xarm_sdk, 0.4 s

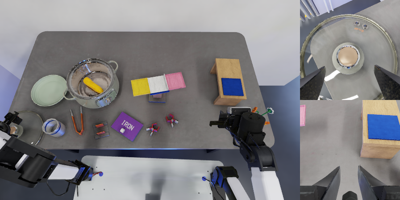R 247 -287 201, 77 3 -64, 4 -100 0, 24. L 163 644 113, 22 46 -86, 91 -42 0, 67. Camera -2 10 855, 41 1 -91, 4 -100 0
right.set_servo_cartesian([247.5, -287.2, 201.4, 179.9, -50.2, 2.4])
right.set_gripper_position(229)
left.set_servo_cartesian([163.3, 644.1, 113.0, 179.9, -30.5, 65.1])
left.set_gripper_position(650)

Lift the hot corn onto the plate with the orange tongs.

right.set_servo_cartesian([247.3, -287.0, 201.5, 179.9, -50.3, 2.3])
right.set_gripper_position(236)
left.set_servo_cartesian([163.1, 547.2, 128.7, 182.2, -25.4, 52.8])
left.set_gripper_position(629)
